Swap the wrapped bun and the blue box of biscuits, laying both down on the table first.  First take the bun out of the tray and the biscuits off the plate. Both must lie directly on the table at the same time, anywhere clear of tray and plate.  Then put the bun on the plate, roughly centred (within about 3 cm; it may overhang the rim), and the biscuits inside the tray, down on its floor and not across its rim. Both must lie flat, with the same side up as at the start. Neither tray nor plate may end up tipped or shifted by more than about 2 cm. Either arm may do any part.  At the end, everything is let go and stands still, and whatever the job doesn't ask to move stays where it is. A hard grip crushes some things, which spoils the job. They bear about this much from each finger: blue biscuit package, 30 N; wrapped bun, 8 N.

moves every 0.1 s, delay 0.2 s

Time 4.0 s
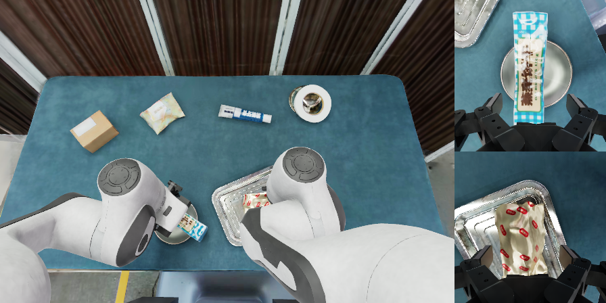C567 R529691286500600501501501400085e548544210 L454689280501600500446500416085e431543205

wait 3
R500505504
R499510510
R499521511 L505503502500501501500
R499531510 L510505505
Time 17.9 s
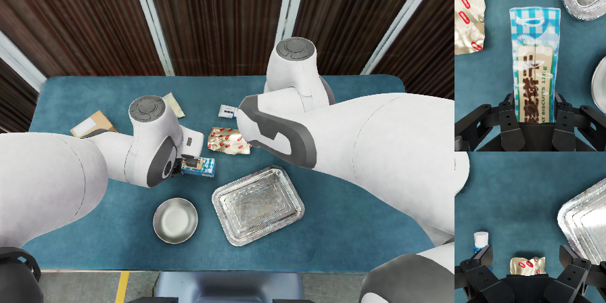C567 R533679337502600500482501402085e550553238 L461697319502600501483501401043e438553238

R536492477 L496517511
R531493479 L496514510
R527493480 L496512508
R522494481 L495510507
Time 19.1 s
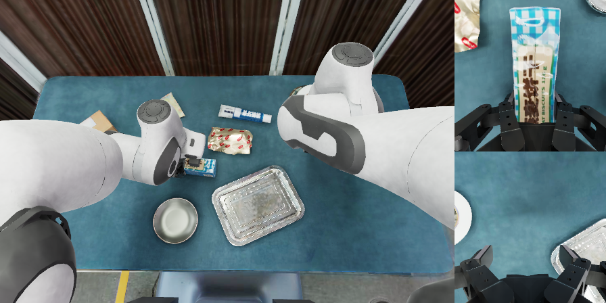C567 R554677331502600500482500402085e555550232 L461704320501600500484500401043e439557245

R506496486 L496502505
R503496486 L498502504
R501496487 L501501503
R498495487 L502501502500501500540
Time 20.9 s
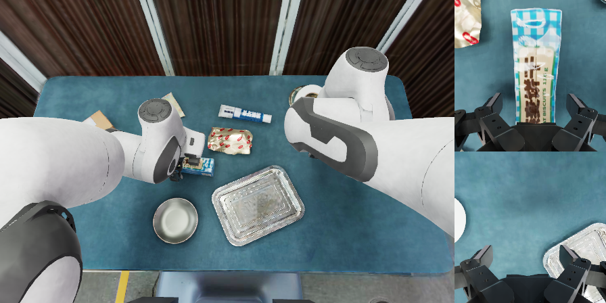C567 R556676327500600500484500401085e555548228 L460705321500600500484500401084e440558246

R499502502
R499502503
R499501503
R500501502
R500500502
R500500502
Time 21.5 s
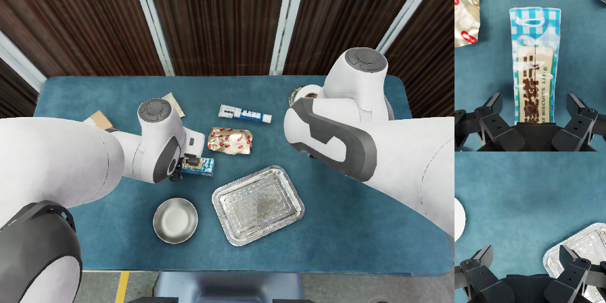C567 R556676327500600500484499401085e555549228 L460705321500600500484500401084e440558246

R500499502
hold
hold
hold
hold
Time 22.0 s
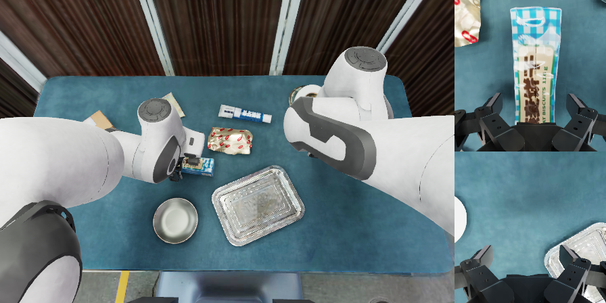C567 R556676328500600500484500401085e555549229 L460705321500600500484500401084e440557246

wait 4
L501495499
L501490499
L500479499
L500470500
L509459504
L518453507
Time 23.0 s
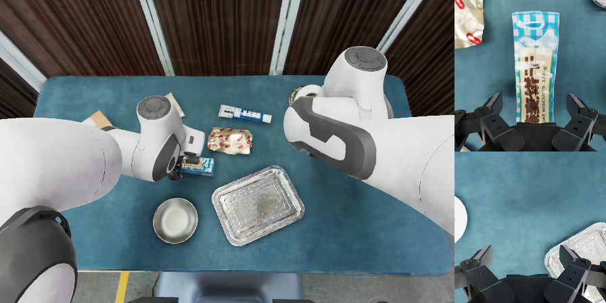C567 R556676328500600500484500401085e555549229 L460701322500600499484499401084e439556243

L531462512
L540475516
L544489518
L547501520
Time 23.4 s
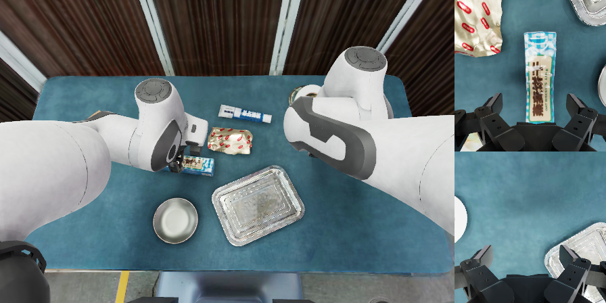C567 R556676328500600500484500401085e555549229 L468687325501600500482500402084e439553238

L547508523
L546512525
L546514527500497502500
L544514527500497502500
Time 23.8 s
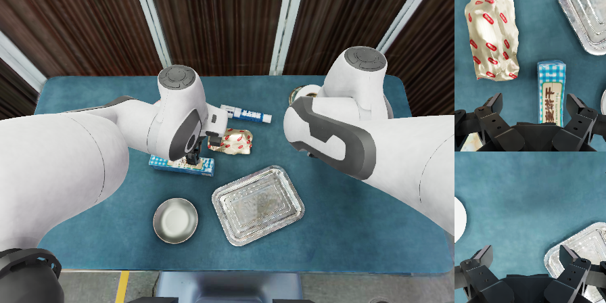C567 R556676328500600499483499401085e555549229 L480685328502600500482500402084e442554240

L539514526500498502500
L530513522500498502500
L524513520500498503500
L519513518501498503500
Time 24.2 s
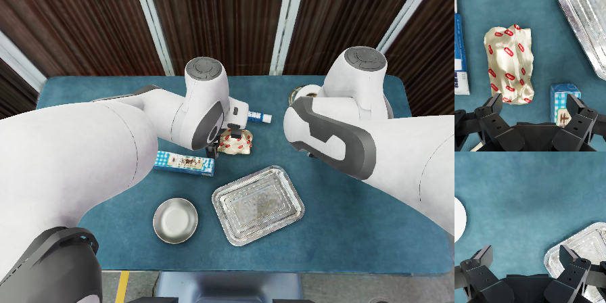C567 R556676328500600499483499401085e555549229 L492687333503600499482500402084e447558245

L517513517501498503500
L516513515501498503500
L513512513501498503500
L512511512501498503500
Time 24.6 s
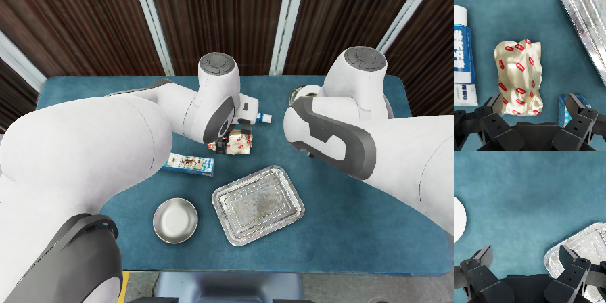C567 R556676328500600499483499401085e555549229 L497688336503600499482499402084e449562248

L510512511501498503500
L509513511501498503500
L508515510501498503500
L506513509501498503500
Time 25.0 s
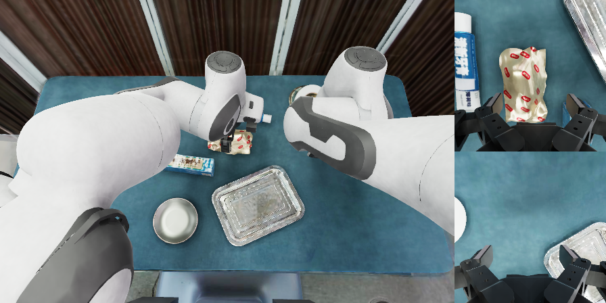C567 R556676328500600499483499401085e555549229 L499689337503600499482499402084e451563250

L504512508501498503500
L503509507502498503500
L502508507502498503500
L502507506502498503500
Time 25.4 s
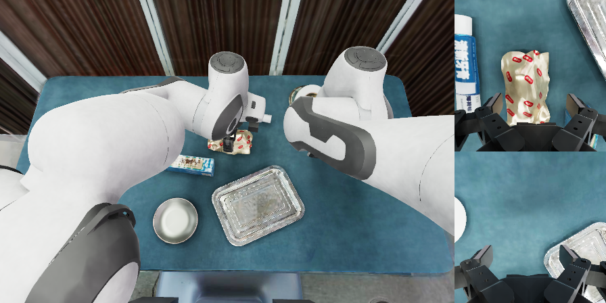C567 R556676328500600499483499401085e555549229 L500691338503600498482499402084e451565251

L502507506502499503500
L502507505
L501506505
L500504504
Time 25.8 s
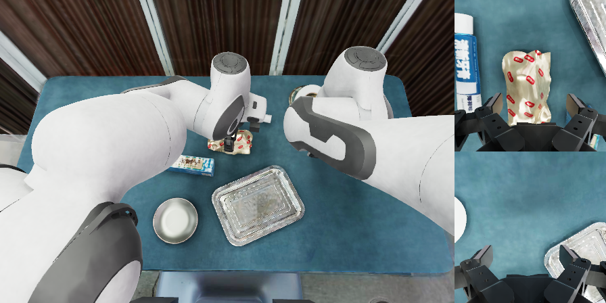C567 R556676328500600499483499401085e555549229 L501691339501600499483500401084e452565252

L499502503
L498500502
L499499501
hold
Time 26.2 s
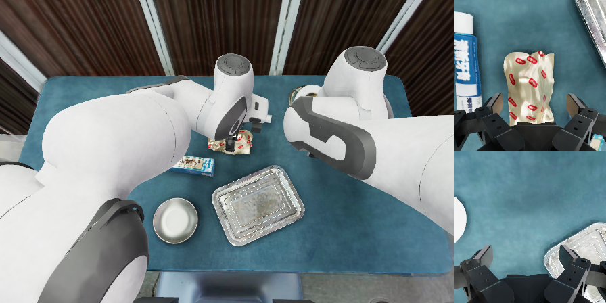C567 R556676328500600499483499401085e555549229 L501693340500600500484500401084e453567253

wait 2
L503503504500502500500
L505508509500503500500
L505517510500504500500
L505527509500505499500
L503529506499504499500
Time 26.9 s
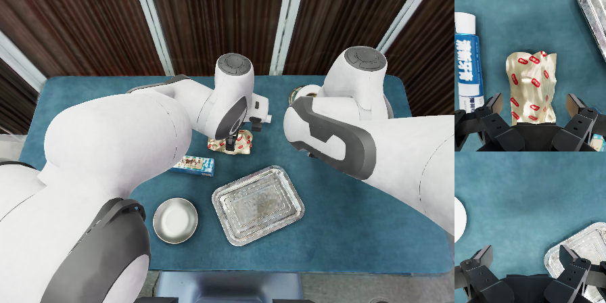C567 R556676328500600499483499401085e555549229 L502693341499600500483500402084e453568254

L502528504499503499500
L501524503
L501520502
L499517500
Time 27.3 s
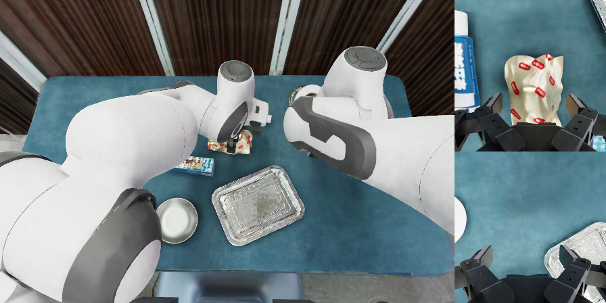C567 R556676328500600499483499401085e555549229 L502701341500600500481500402084e455572257

L498515497
L498510498
L498506498
L498503498
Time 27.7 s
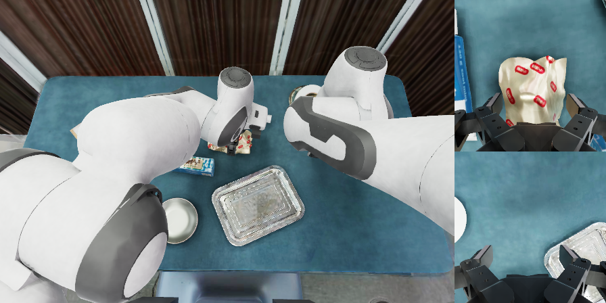C567 R556676328500600499483499401085e555549229 L502706341500600500481500402084e455574258

L498502498
L498502498
L498502498
L498502498500502500495
L498501498500502500495
